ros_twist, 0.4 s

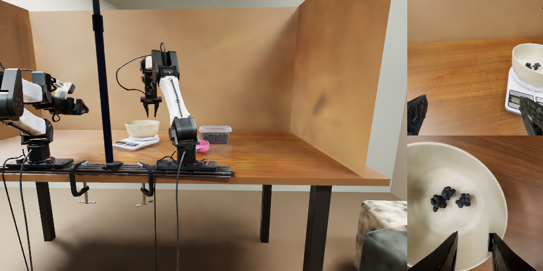R 429 -22 142, 13 5 -99, 27 -96 -1, 26. L 255 255 185, 95 -17 -27, -18 -98 0, 95. Camera -767 -351 290, 98 6 -20, 6 -100 0

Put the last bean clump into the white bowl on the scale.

right_twist: {linear: {x: 0.012, y: -0.127, z: -0.004}, angular: {x: -0.04, y: 0.06, z: -0.08}}
right_gripper: {position: 0.026}
left_twist: {linear: {x: 0.000, y: 0.000, z: 0.000}, angular: {x: 0.00, y: 0.00, z: 0.00}}
left_gripper: {position: 0.096}
